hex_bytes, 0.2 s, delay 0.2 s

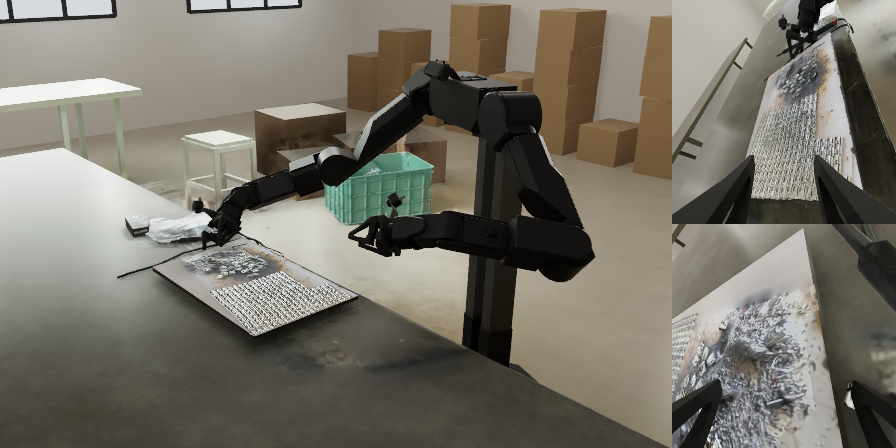R -341 759 1886, -29 58 -76, -53 57 63, 99. L 52 622 1601, -86 28 44, 50 64 58, 46. Camera 803, 0 34 94, 100 0 0

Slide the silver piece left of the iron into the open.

8047FE8007FF7FA8050108008008008008008008AD
